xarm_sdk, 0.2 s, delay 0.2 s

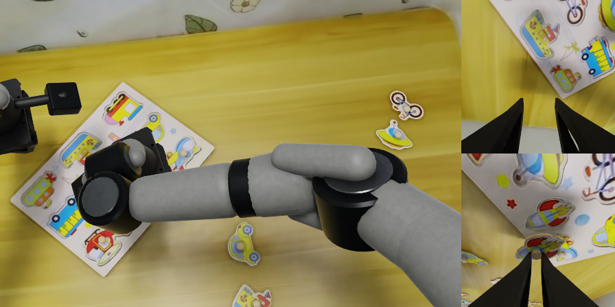R 368 142 55, 5 -26 -96, 96 27 -3, 11. L 435 345 110, 0 1 -100, -98 -20 0, 35. Camera 128 55 869, 31 -3 -95, -9 -100 0
right.set_servo_cartesian([368.0, 142.3, 55.4, -178.5, 15.5, 105.8])
right.set_gripper_position(101)
left.set_servo_cartesian([434.6, 345.1, 110.1, -179.8, 0.4, -78.3])
left.set_gripper_position(335)

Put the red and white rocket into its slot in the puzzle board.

right.set_servo_cartesian([364.3, 160.4, 50.8, -178.9, 15.9, 100.4])
right.set_gripper_position(0)
left.set_servo_cartesian([434.5, 344.9, 110.1, -179.9, 0.4, -78.3])
left.set_gripper_position(341)
